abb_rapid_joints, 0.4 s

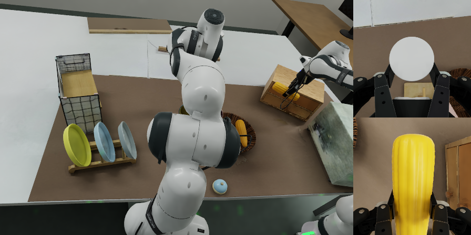R joints -11 11 12 -99 7 117 -52, 650 -329 215, 15 15 -98, 78 -63 2, 44. L joints -17 4 0 -97 2 132 -8, 688 212 343, 50 -11 -86, -14 -99 4, 59. Camera -212 522 966, 64 -21 -74, -11 -98 18
T_ROB_R: MoveAbsJ [-10.8,10.6,12.2,-99.1,7.2,117.4,-52.2], vmax, fine, tool0;
T_ROB_R: g_MoveTo 44.3;
T_ROB_L: MoveAbsJ [-17.3,4.0,0.1,-97.4,1.7,131.6,-8.3], vmax, fine, tool0;
T_ROB_L: g_MoveTo 58.7;

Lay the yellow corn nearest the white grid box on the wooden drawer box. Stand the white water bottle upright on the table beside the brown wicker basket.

T_ROB_R: MoveAbsJ [-14.3,18.7,10.9,-87.3,9.0,112.4,-59.9], vmax, fine, tool0;
T_ROB_R: g_MoveTo 5.1;
T_ROB_L: MoveAbsJ [-20.0,3.7,-2.4,-98.8,3.9,132.8,-9.7], vmax, fine, tool0;
T_ROB_L: g_MoveTo 18.7;
